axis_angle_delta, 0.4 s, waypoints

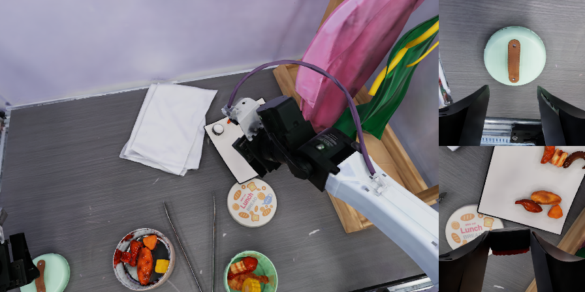R 390 -155 163, 54 22 -81, 57 -81 16, 50. L 250 418 102, 29 1 -96, 5 -100 1, 57. Camera 147 2 769, 42 -10 -90, -22 -98 0

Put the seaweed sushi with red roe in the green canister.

right position: -17.3 6.3 5.3; rotation: -0.07 0.57 0.82 19.1; gripper: 0.8
left position: 0.0 0.0 0.0; rotation: 0.81 -0.13 -0.57 0.1; gripper: 5.8
